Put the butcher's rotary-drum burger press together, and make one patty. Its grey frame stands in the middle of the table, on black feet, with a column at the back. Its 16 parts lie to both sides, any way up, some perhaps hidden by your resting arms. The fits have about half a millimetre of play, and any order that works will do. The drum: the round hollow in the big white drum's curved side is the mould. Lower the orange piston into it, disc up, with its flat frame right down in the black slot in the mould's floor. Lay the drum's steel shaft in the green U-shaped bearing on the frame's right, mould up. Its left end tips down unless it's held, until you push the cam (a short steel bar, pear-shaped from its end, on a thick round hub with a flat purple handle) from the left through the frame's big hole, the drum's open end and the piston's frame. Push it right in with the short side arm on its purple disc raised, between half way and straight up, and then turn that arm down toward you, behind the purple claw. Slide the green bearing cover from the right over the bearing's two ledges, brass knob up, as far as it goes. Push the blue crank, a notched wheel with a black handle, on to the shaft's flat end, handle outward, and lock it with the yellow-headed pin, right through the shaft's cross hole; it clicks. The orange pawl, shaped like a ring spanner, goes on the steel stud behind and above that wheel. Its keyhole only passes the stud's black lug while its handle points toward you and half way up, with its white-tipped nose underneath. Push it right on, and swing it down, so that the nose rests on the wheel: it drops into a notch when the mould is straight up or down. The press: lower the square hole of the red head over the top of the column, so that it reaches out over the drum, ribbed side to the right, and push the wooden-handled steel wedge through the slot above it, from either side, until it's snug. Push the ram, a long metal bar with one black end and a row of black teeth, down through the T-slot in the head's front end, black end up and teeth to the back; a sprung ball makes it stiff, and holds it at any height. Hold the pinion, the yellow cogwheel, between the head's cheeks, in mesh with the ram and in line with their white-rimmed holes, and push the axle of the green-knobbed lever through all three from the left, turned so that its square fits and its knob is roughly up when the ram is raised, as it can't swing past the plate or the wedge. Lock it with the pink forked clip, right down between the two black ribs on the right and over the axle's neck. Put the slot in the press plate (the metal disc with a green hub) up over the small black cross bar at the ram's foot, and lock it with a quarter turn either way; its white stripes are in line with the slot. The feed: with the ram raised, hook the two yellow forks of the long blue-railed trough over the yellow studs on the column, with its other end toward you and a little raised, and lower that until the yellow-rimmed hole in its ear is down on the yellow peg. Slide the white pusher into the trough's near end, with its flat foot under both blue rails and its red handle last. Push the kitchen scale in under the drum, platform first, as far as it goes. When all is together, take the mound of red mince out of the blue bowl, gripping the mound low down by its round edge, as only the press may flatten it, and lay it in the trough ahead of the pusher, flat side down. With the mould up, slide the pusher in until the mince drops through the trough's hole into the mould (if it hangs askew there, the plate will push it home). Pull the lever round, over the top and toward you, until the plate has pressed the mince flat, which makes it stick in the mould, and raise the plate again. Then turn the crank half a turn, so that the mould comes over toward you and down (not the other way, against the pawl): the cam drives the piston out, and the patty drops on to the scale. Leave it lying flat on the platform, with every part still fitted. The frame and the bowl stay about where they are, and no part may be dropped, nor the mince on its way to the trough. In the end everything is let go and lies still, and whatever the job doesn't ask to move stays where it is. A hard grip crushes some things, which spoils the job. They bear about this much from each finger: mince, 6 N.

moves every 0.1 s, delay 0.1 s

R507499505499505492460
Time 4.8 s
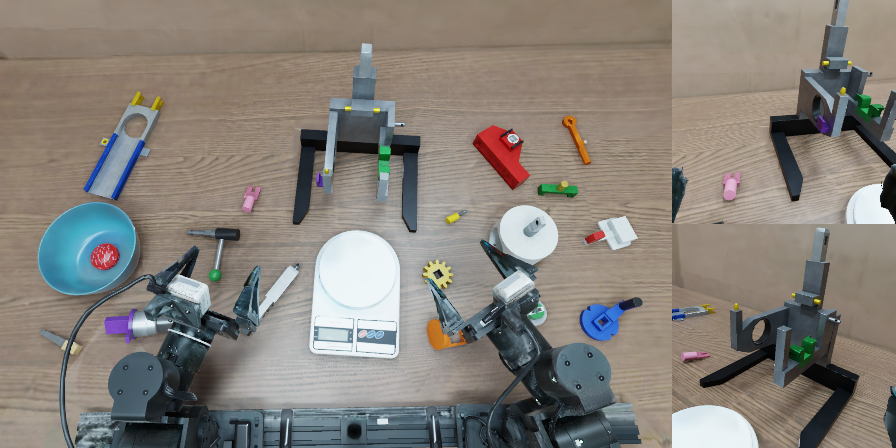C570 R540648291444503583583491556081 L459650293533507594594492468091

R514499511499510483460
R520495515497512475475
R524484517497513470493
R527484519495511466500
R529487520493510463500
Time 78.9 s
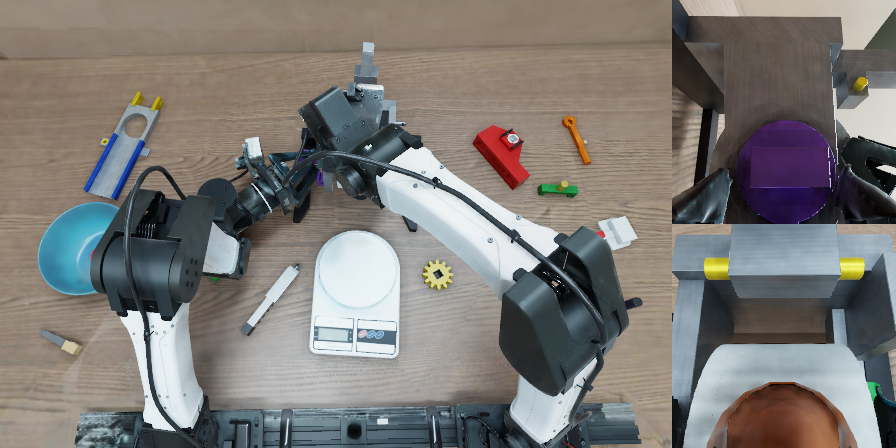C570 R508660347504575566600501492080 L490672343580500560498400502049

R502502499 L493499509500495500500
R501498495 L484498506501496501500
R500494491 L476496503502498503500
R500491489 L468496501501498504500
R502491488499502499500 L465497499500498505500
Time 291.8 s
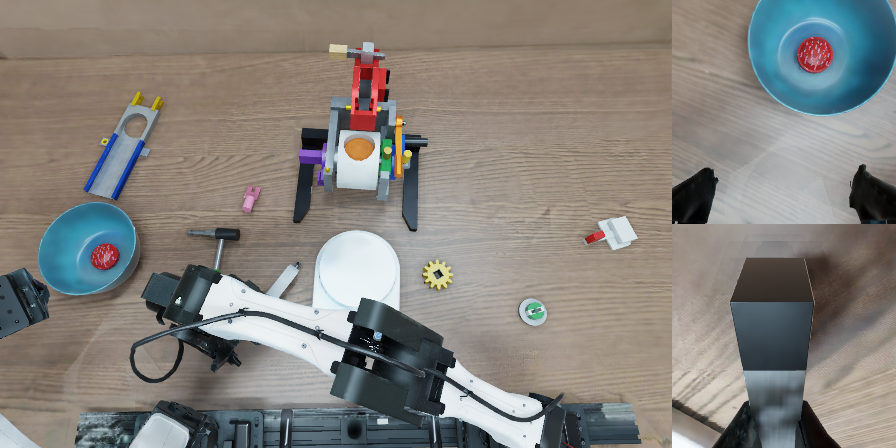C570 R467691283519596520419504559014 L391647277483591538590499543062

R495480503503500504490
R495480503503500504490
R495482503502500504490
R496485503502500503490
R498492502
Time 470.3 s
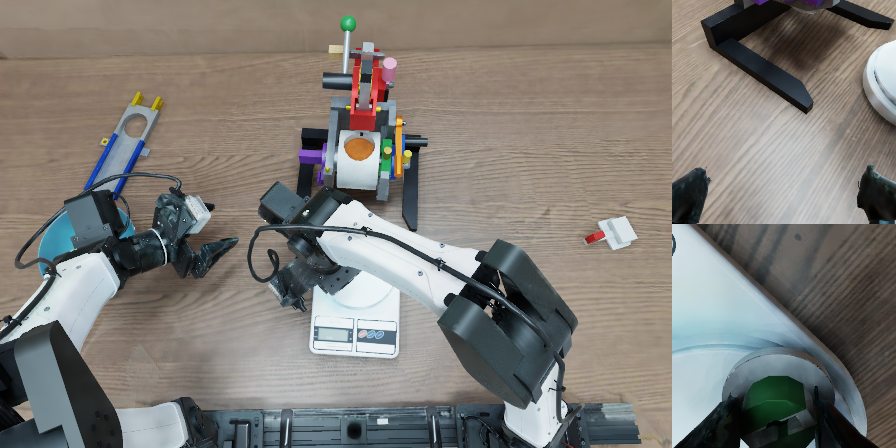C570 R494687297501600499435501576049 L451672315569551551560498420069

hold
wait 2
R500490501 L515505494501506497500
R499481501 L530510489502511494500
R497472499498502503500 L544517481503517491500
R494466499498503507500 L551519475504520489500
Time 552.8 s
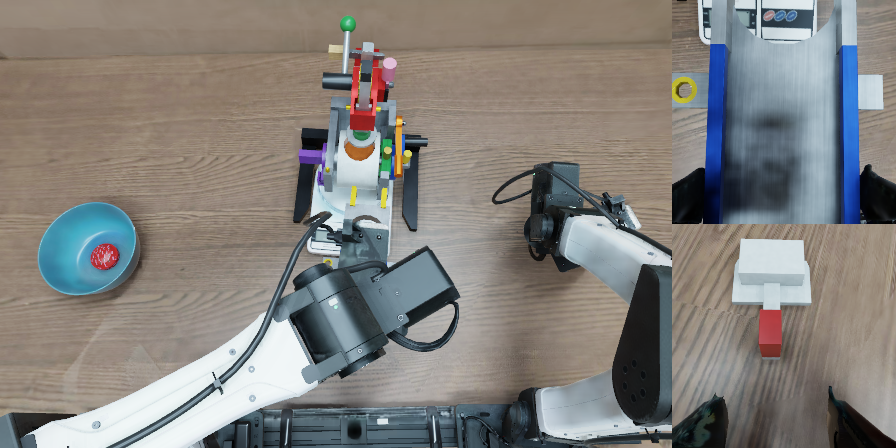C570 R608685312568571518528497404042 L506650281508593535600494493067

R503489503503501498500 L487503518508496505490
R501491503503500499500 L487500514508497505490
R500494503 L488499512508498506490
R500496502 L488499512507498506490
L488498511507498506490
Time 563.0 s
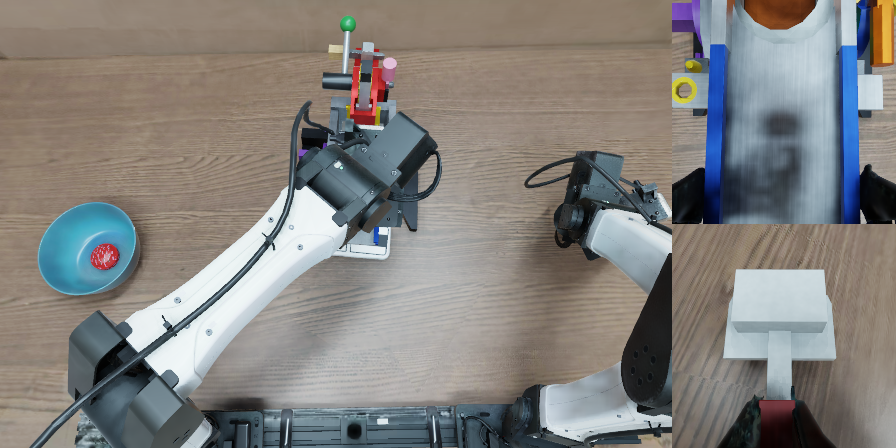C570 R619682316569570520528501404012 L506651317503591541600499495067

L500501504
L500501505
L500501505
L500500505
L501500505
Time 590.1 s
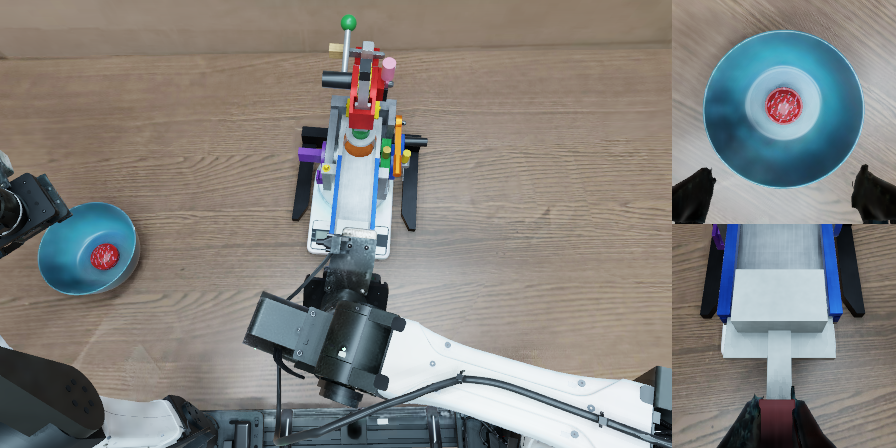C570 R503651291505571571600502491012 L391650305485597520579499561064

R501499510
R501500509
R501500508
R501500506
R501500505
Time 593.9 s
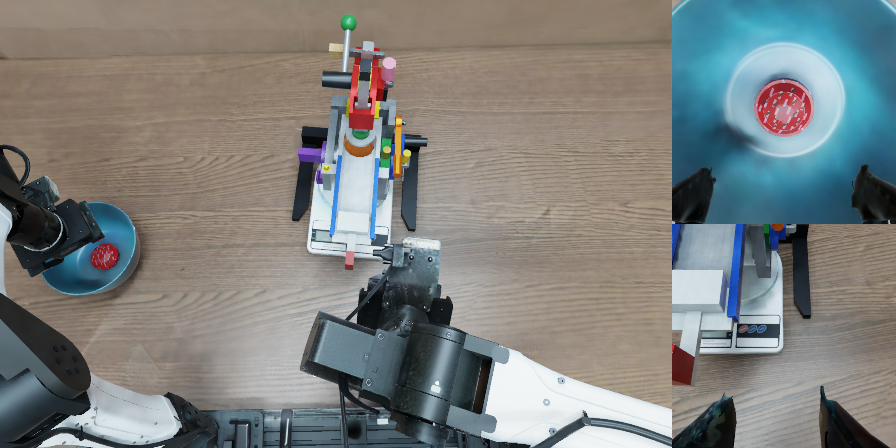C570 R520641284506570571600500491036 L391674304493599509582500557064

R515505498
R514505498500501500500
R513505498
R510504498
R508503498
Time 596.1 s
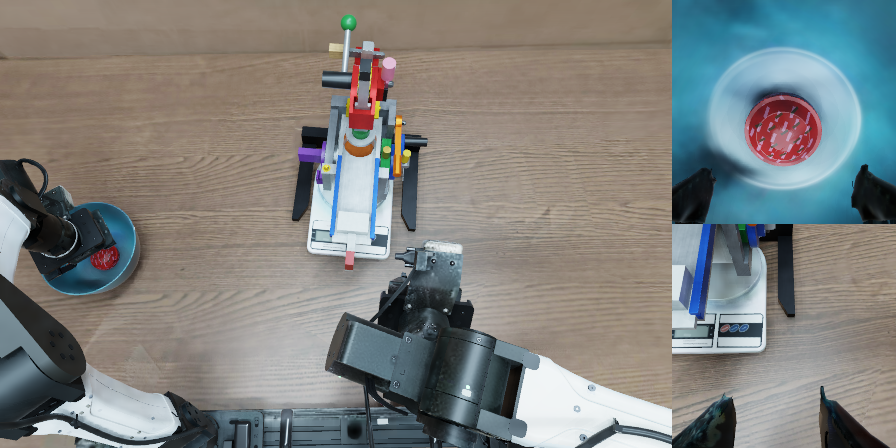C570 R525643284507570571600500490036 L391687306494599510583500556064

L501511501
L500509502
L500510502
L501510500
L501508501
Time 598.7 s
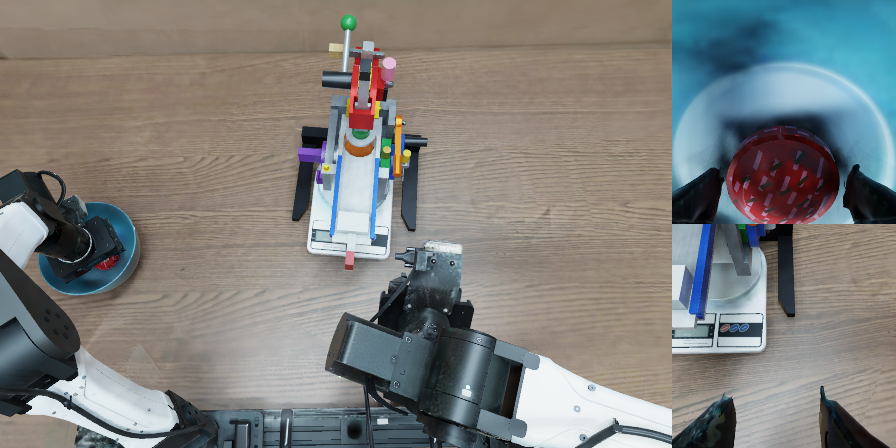C570 R525643284507570571600500490036 L390695306494599509583500556054

L500499501500500500495
L500499501500500500495
hold
hold
hold
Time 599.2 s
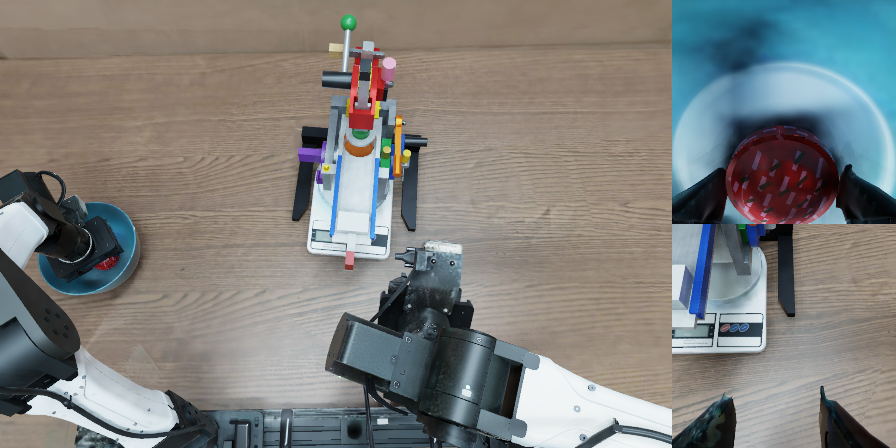C570 R525643284507570571600500490036 L390695306494599509583500556050

hold
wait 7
L499488501
L499477502
L497467504
L496460505504500503500
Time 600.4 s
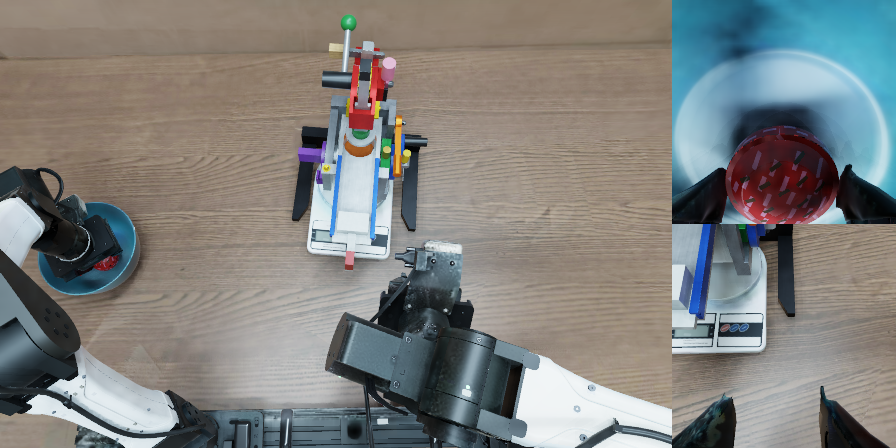C570 R525643284507570571600500490036 L391693306497600505583500556050

L496454505505500504500
L495449506506500504500
L496450505506500504500
L497454503505500503500
L498466502504500503500
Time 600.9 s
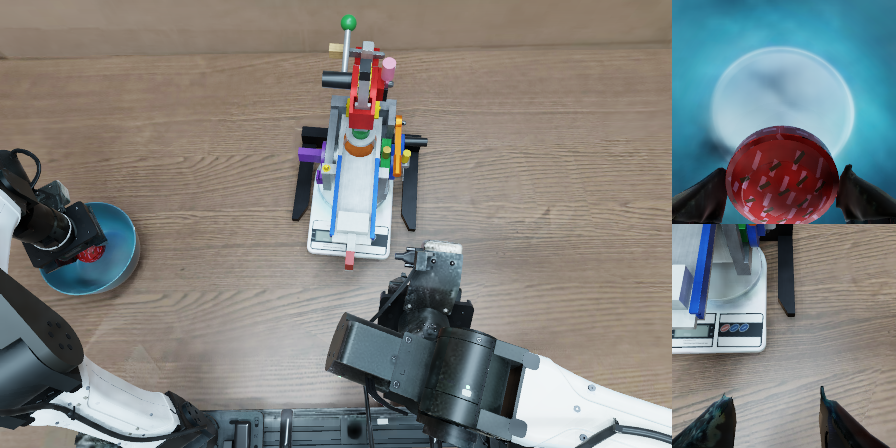C570 R525643284507570571600500490036 L391679306497600505583500556050

L497477503505499503500
L498484502504499503500
L498486501504500503500
L498485501504500503500
L498485501504500503500
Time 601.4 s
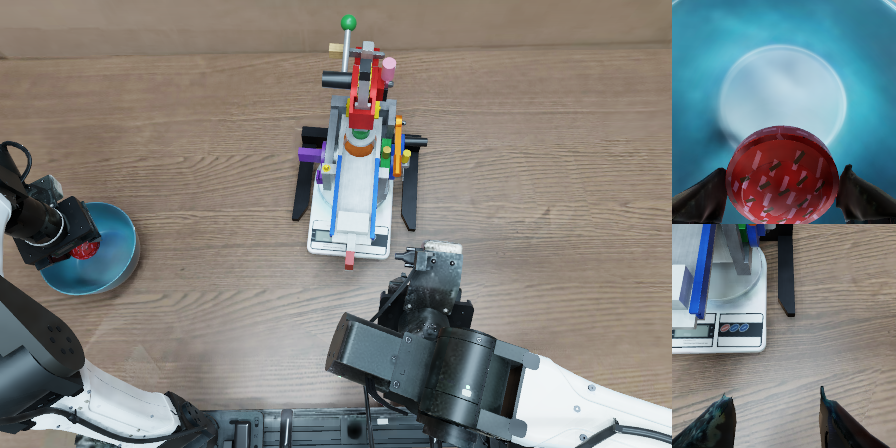C570 R525643284507570571600500490036 L391676306496600506583500556050

L499488501503500502500
L499493500
L499498500
hold
hold
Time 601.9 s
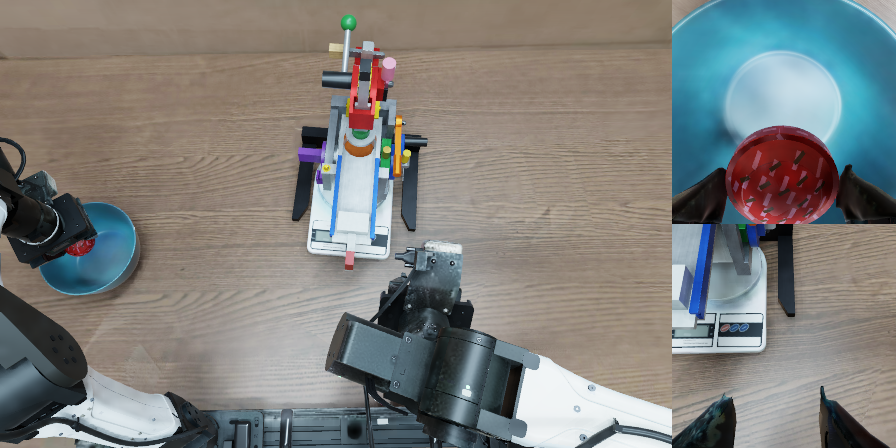C570 R525643284507570571600500490036 L390673307494599509583500556050

L508494507500507502500
L516490513500514503500
L529483522501523504500
L535477526502528505500
L544473528502533507500
L551472529503536507500
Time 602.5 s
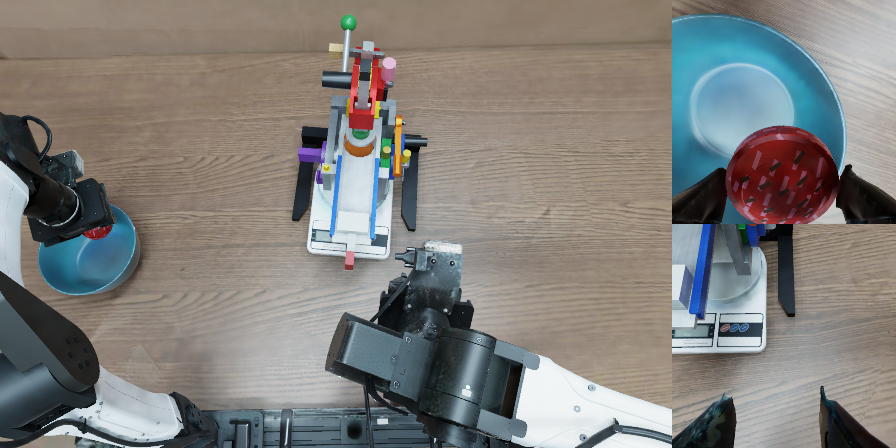C570 R525643284507570571600500490036 L403666315494599512595502531050

L557472526503539508500
L558473523502539508500
L559474518502539509500
L559475516503539509500
L560476511504539509500
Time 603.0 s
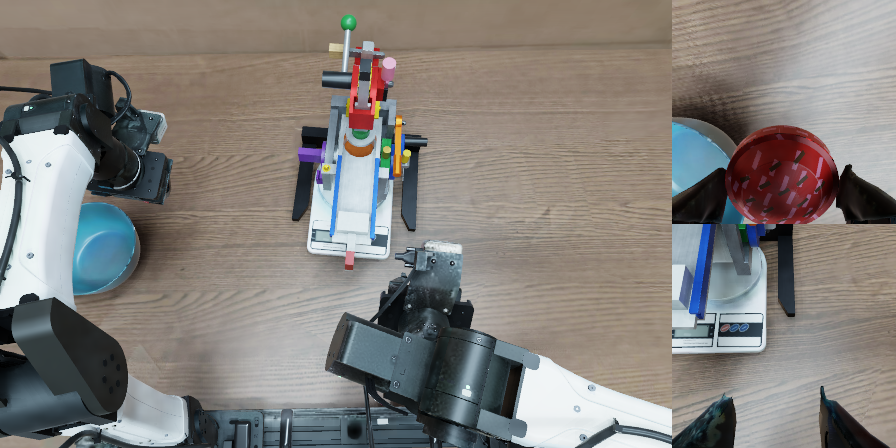C570 R525643284507570571600500490036 L430655325496598519597509478050

L561477509504539509500
L562478504504539509500
L563479502505540509500
L563481497505540509500
L564482495506540509500
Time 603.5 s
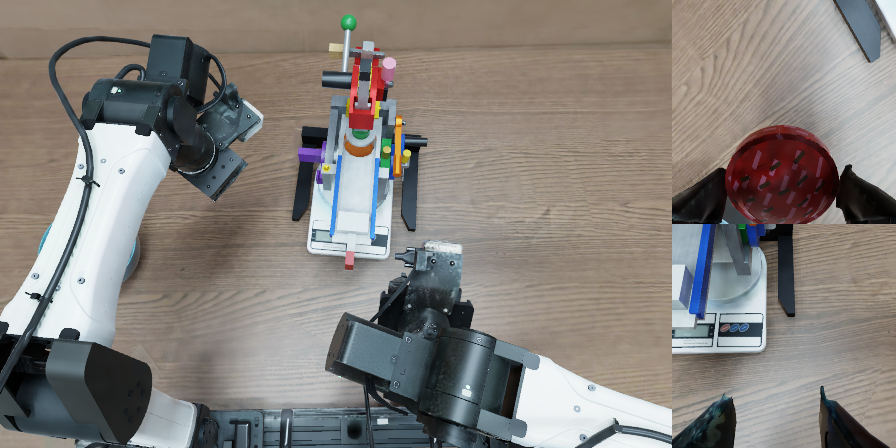C570 R525643284507570571600500490036 L462645327501596528567520428050

L564484491506539509500
L564486488507539509500
L561489485507538508500
L560491484507537508500
L554495487507533507500
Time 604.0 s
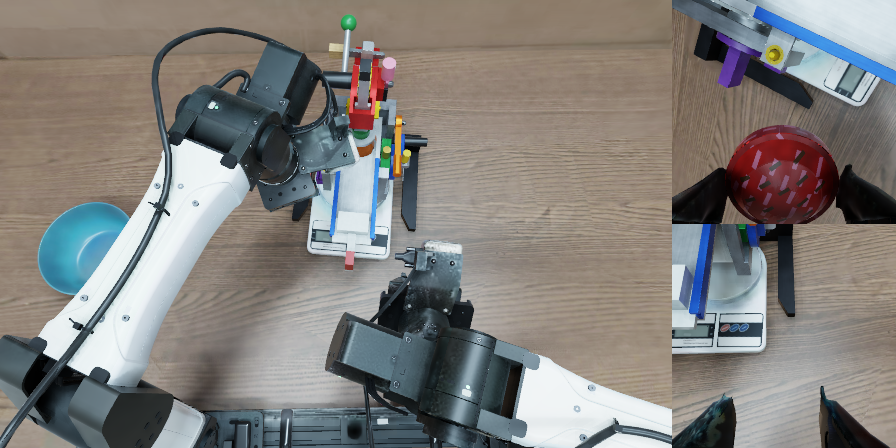C570 R525643284507570571600500490036 L488641321509594532524529407050

L549499489507529506500
L541507496505522503500
L536513501504518502500
L521520508498510502500
L509528511491505504500
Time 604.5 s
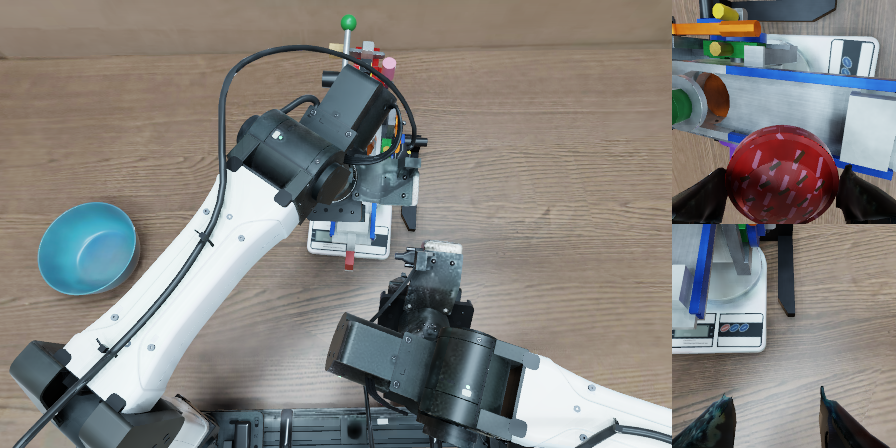C570 R525643284507570571600500490036 L505639318518592535495537407050

L504531512488502504500
L503528510488501503500
L502523509489501502500
L502520508490501501500
L502521508490501501500
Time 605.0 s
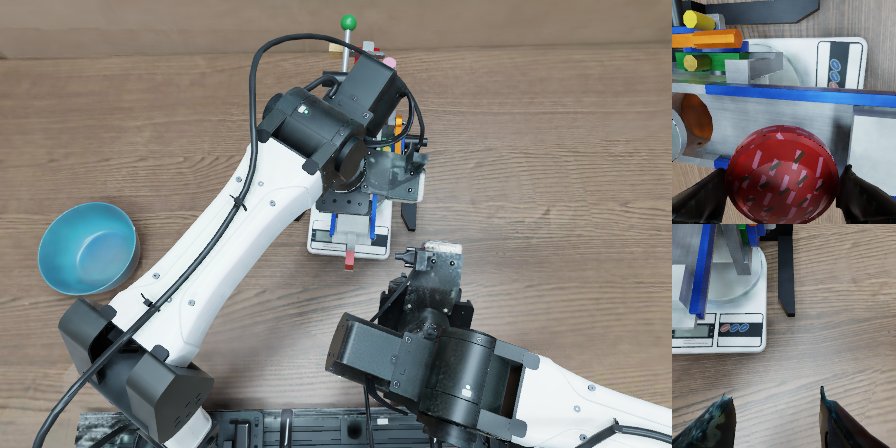C570 R525643284507570571600500490036 L506644320516595525493527404050

L502522507489500501500
L501523507489500502500
L500523507490500502500
L500520506493500502500
L500518505494500501500
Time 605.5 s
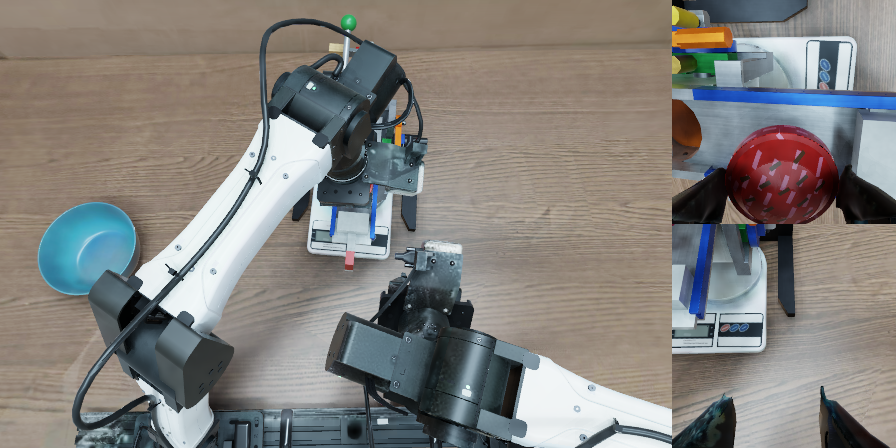C570 R525643284507570571600500490036 L506646322514598517493518402050

L500516503495500501500
L500516503496500501500
L500517503496500502500
L500517503496500502500
L500515503496500502500
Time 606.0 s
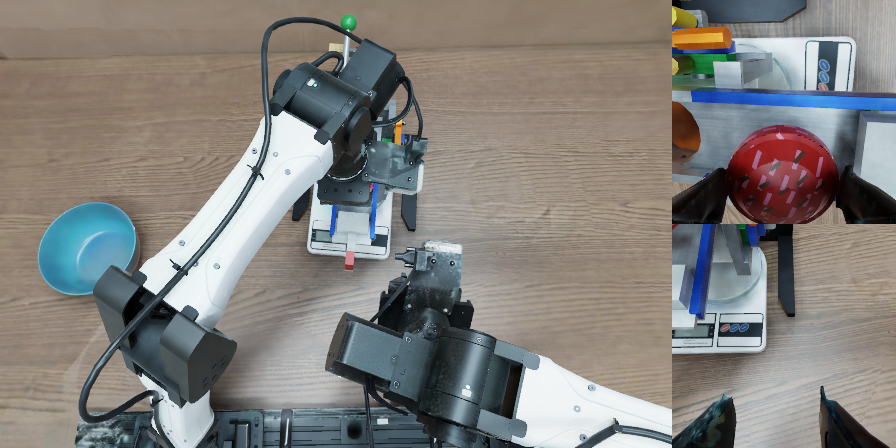C570 R525643284507570571600500490036 L506648322514598515492516402050

L500509502
L500503501
hold
L500498500
hold
hold
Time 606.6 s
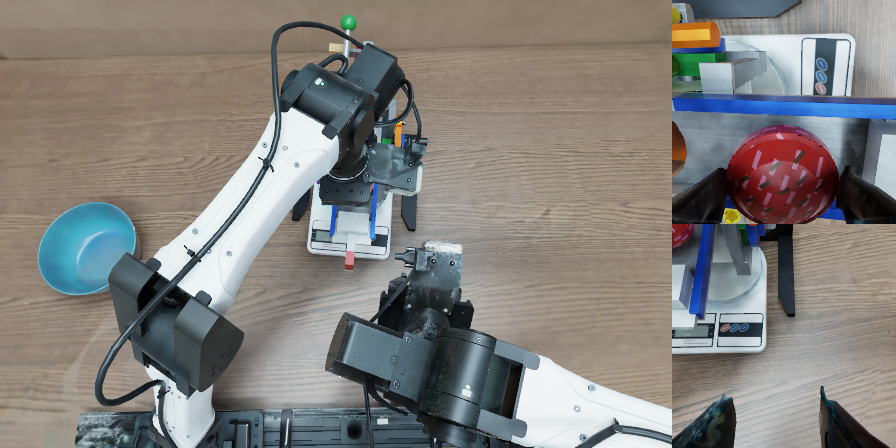C570 R525643284507570571600500490036 L506651322513598512492514401050

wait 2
L500501500
L500502500499499500500
L500503500
L500504500
L500505500
L500507500
L500508500
L500509499
L500511499498500501500
L499512498497500501500
L499513498496500501500
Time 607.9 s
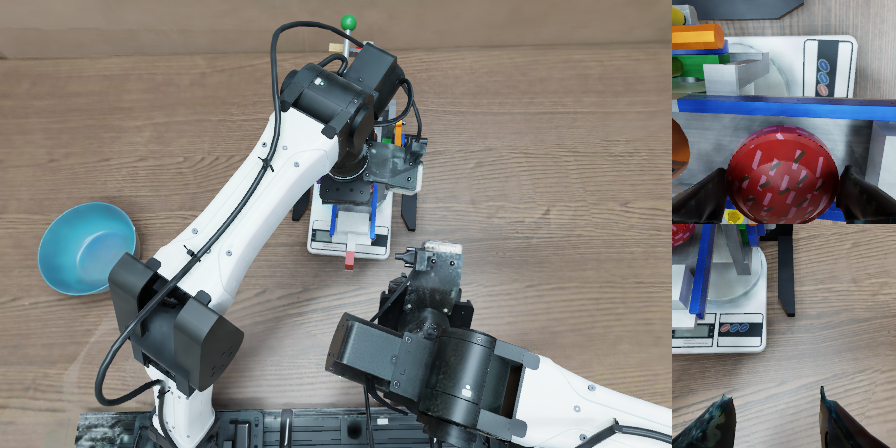C570 R525643284507570571600500490036 L506651323514598513492514401050

L499515498496499502500
L499514498497500502500
L499511498497500501500
L499509497
L499509497
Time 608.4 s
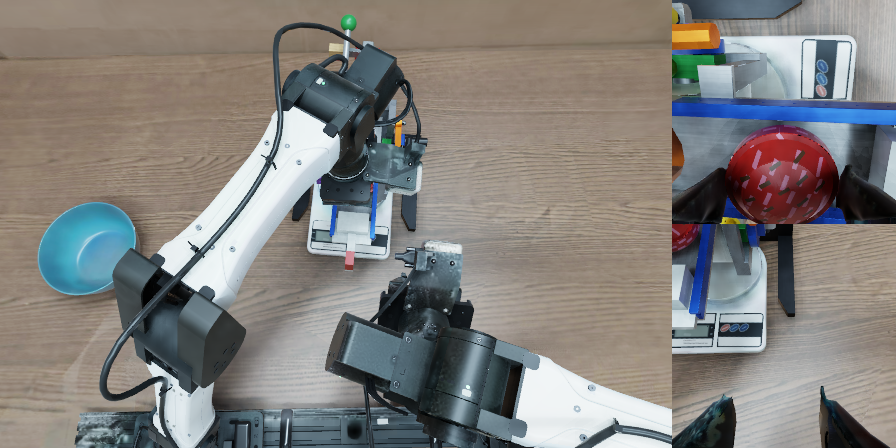C570 R525643284507570571600500490036 L506652323514598511492513401050

L498509498
L498509498
L498509498
L499507498
L500504499
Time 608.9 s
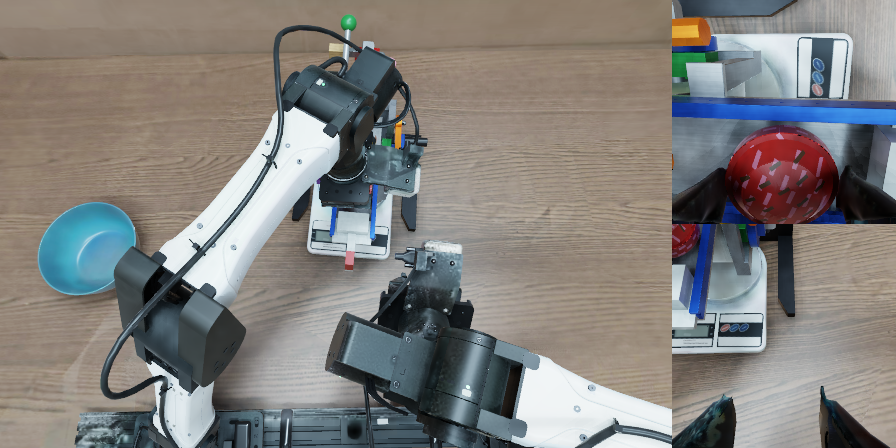C570 R525643284507570571600500490036 L505654322513599509492510401050

hold
hold
hold
L501501500500500501509
L501501500500500501509
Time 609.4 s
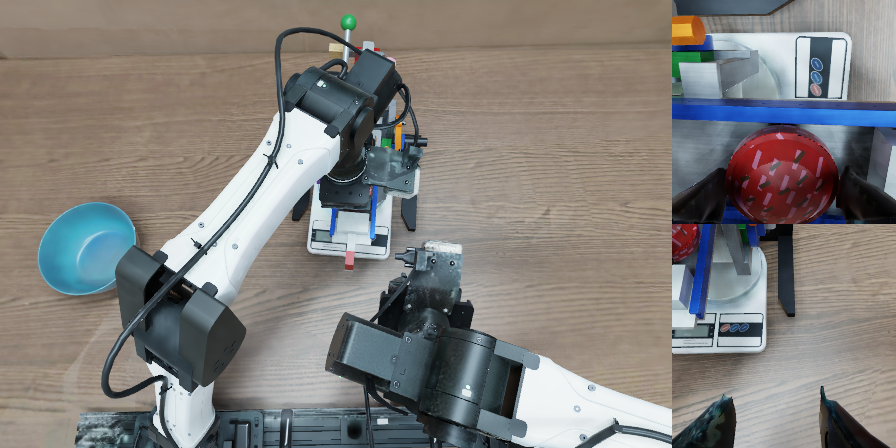C570 R525643284507570571600500490036 L506654322513599509492510401053

L500500500500500500505
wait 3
L501493499502500500500
L501488499504500501500
L500484498506499501500
L498481499507499500500
L499478497509499500500
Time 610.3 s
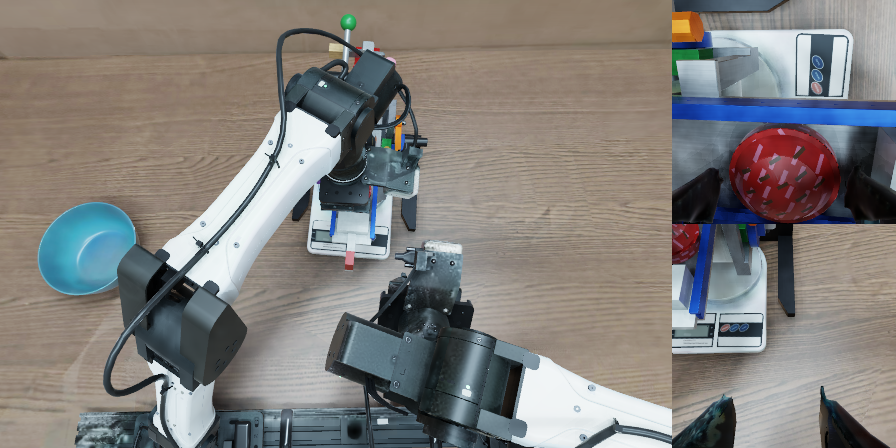C570 R525643284507570571600500490036 L505655323511599510492511401058

L499476495511499499500
L498474494512499498500
L497473493512498498500
L496474493512498499500
L497476493512498499500
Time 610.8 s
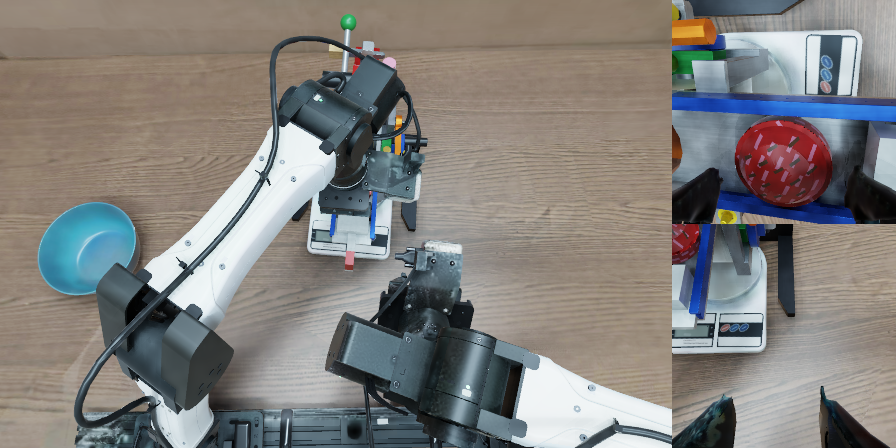C570 R525643284507570571600500490036 L505651321513597520492521403058

L497477494511498499500
L496477494511498499500
L498477494511498498500
L500476493511498496500
L501472491507496492500
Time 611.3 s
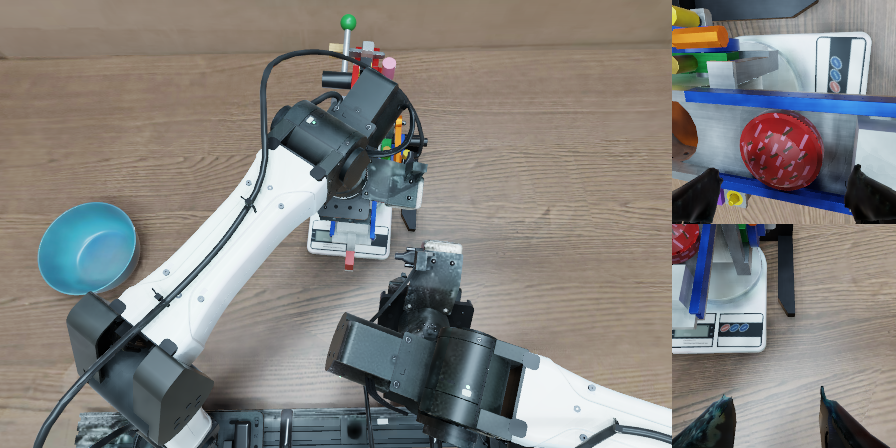C570 R525643284507570571600500490036 L506648320515594529491531405058

L501469490503495489500
L500462493499492481500
L500455495496489474500
R488498501 L498444501494485467500
R475497502 L497434505493483462500
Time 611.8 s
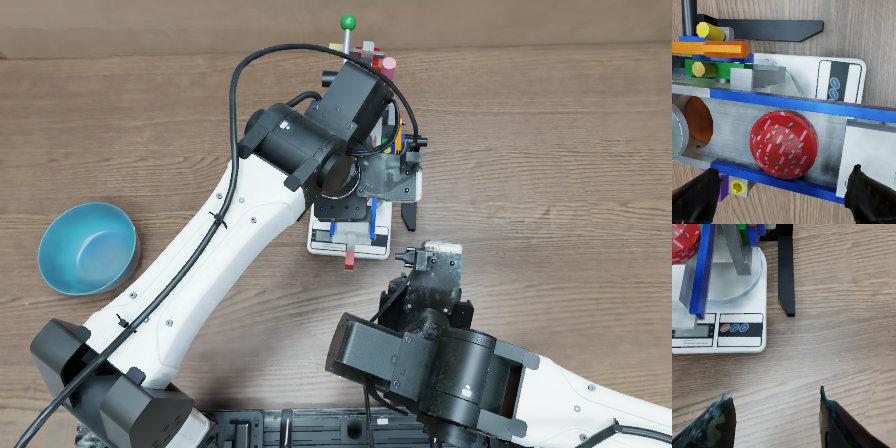C570 R525643284507570571600500490036 L505640319529591528507528404058

R461497504 L498427508492482458472
R453496504 L498425509492483456472
R455498504 L498425511490484455487
R458499504501500502500 L498425512489485455500
R467502504501499501500 L496427514487486455500
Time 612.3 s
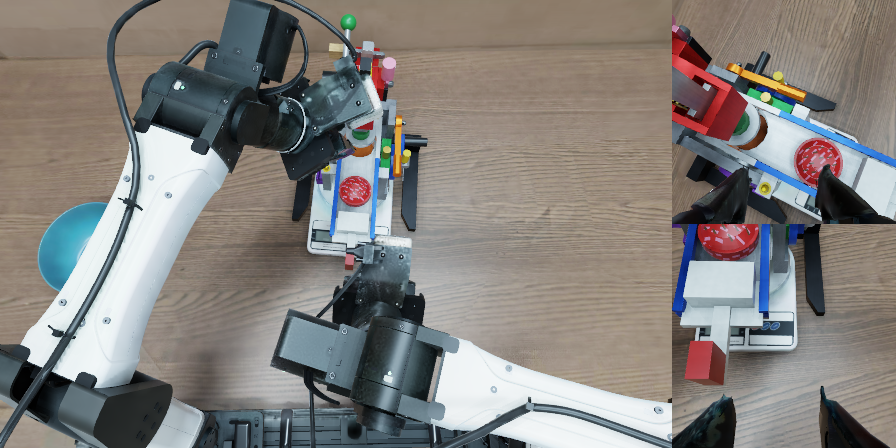C570 R510644286508571570600498491036 L500620329563571532541505409031

R473503504501498499500 L494432516483487456500
R482506509 L492444521479489458500
R487509513 L491456527476491460500
R493511516501500500500 L492475531470494464500
R500517517 L492485532466495466500
